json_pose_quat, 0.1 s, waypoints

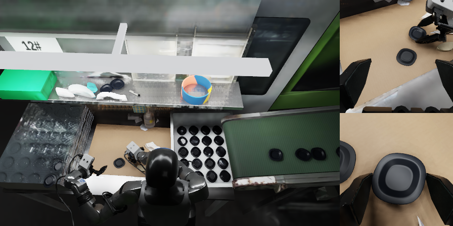R 270 203 25, 43 55 -72, 80 -61 1, 65. L 157 343 162, 70 -39 -59, -46 -89 4, 82. Camera -199 -20 1167, 56 1 -83, 3 -100 1
{"right": {"position": [0.270, 0.203, 0.025], "rotation": [0.163, -0.829, -0.413, -0.340], "gripper": 0.065}, "left": {"position": [0.157, 0.343, 0.162], "rotation": [0.126, 0.869, -0.203, 0.434], "gripper": 0.082}}

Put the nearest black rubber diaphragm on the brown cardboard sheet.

{"right": {"position": [0.270, 0.202, 0.019], "rotation": [0.159, -0.828, -0.416, -0.341], "gripper": 0.058}, "left": {"position": [0.157, 0.342, 0.162]}}
